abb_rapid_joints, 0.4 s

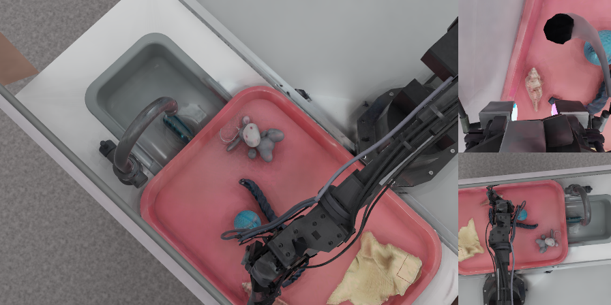R joints -2 6 26 9 47 61, 322 11 147, 22 12 -97, -90 -36 -25, 35. Camera 346 -40 909, -14 -15 -98, -73 69 0
MoveAbsJ [-1.7,5.6,25.7,8.7,46.8,61.0], vmax, fine, tool0;
g_MoveTo 35.0;

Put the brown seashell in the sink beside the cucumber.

MoveAbsJ [0.0,9.9,26.8,7.3,41.4,61.9], vmax, fine, tool0;
g_MoveTo 35.1;
